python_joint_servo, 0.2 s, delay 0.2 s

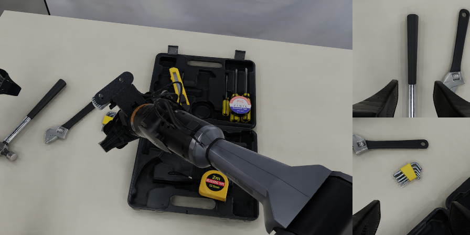R joints 48 124 -94 -10 26 8, 340 161 121, 44 46 -77, 79 -61 8, 69. L joints 31 113 -84 -26 64 64, 380 443 121, 28 -29 -91, -36 -92 18, 37. Camera -7 -2 715, 52 9 -85, 17 -99 0
right.servo_j([0.832, 2.164, -1.645, -0.182, 0.450, 0.147])
right.gripper.move(0.069)
left.servo_j([0.538, 1.969, -1.459, -0.448, 1.117, 1.122])
left.gripper.move(0.037)

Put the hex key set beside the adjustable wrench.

finish()
